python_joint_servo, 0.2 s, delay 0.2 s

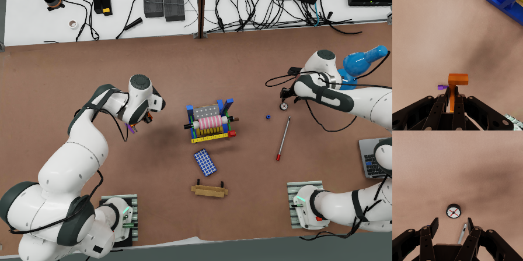R joints -15 27 22 -115 -6 125 21, 527 -458 70, -27 4 -96, -17 -98 1, 65. L joints -31 13 6 -120 8 119 25, 471 327 154, -14 21 -97, -84 -55 0, 14. Camera 237 72 1203, 14 -1 -99, -7 -100 0
right.servo_j([-0.257, 0.468, 0.386, -2.004, -0.113, 2.181, 0.367])
right.gripper.move(0.065)
left.servo_j([-0.539, 0.221, 0.104, -2.098, 0.145, 2.070, 0.439])
left.gripper.move(0.014)

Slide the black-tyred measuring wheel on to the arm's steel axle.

right.servo_j([-0.233, 0.534, 0.359, -2.050, -0.135, 2.302, 0.389])
right.gripper.move(0.064)
left.servo_j([-0.539, 0.227, 0.104, -2.094, 0.145, 2.069, 0.438])
left.gripper.move(0.000)
